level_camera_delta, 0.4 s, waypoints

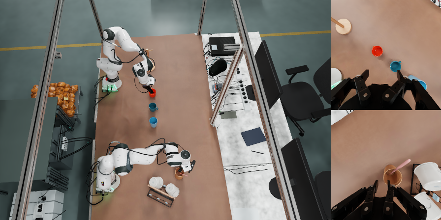R 138 2098 534, -1 100 1, -41 0 -91, 34. L -164 2025 1254, 13 99 11, 67 0 -74, 89. Camera 2271, 0 89 46, 100 0 0

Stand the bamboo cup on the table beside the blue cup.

R501527499500500500501 L499501500500500500501
